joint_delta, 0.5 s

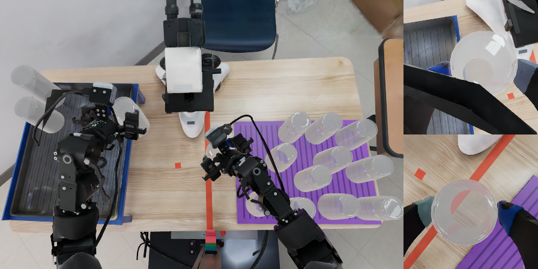R joints 16 17 -35 97 24 3 -53, 312 -21 131, 45 37 -81, 63 -78 -1, 66. L joints -26 -33 4 107 -37 5 77, 382 207 277, 69 -12 -71, -17 -98 0, 60. Camera 141 -13 868, 29 4 -96, 0 -100 -5

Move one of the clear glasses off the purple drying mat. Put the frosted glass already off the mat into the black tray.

R560400396426469556514484 L300486536129578557368485
